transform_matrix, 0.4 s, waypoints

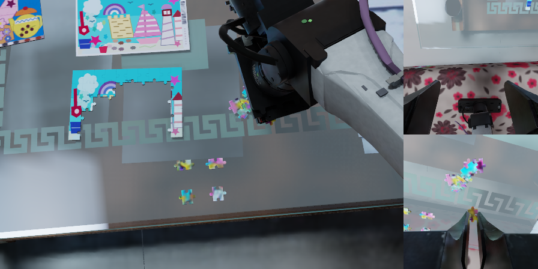R 406 -108 48, 29 10 -95, 24 -97 -3, 10. L 277 340 294, 50 -1 -87, -1 -100 1, 87. Camera 155 -28 704, 32 1 -95, -7 -100 -3
right matrix: 0.929 0.235 0.287 0.406 0.216 -0.972 0.097 -0.108 0.302 -0.028 -0.953 0.048; gripper: 0.010
left matrix: 0.868 -0.006 0.497 0.277 -0.001 -1.000 -0.010 0.340 0.497 0.008 -0.868 0.294; gripper: 0.087

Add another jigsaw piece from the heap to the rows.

right matrix: 0.402 0.900 0.167 0.372 0.857 -0.434 0.278 -0.085 0.322 0.031 -0.946 0.056; gripper: 0.004
left matrix: 0.868 -0.006 0.497 0.276 -0.001 -1.000 -0.010 0.340 0.497 0.008 -0.868 0.294
